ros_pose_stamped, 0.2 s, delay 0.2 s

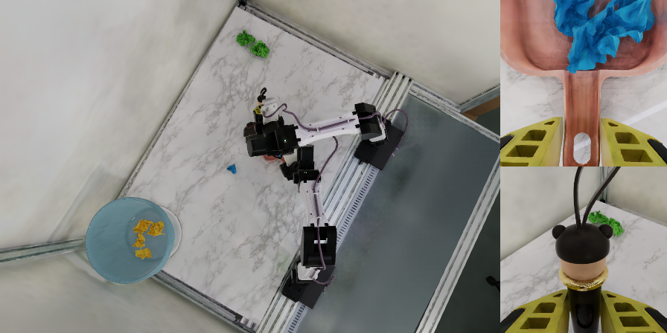R 430 -144 203, 64 -64 -42, -72 -69 -5, 22. L 249 -41 36, 37 -16 -91, -50 -87 -5, 25. Camera 282 197 1344, 7 -12 -99, -87 -49 0
right_pose: {position: {x: 0.4295, y: -0.1440, z: 0.2033}, orientation: {x: 0.768, y: -0.344, z: 0.505, w: 0.194}}
right_gripper: {position: 0.0223}
left_pose: {position: {x: 0.2488, y: -0.0415, z: 0.0364}, orientation: {x: 0.944, y: -0.256, z: 0.205, w: 0.029}}
left_gripper: {position: 0.0248}

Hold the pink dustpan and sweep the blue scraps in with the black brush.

right_pose: {position: {x: 0.4276, y: -0.1433, z: 0.1898}, orientation: {x: 0.768, y: -0.324, z: 0.504, w: 0.226}}
right_gripper: {position: 0.0000}
left_pose: {position: {x: 0.2496, y: -0.0398, z: 0.0532}, orientation: {x: 0.939, y: -0.258, z: 0.225, w: 0.032}}
left_gripper: {position: 0.0137}
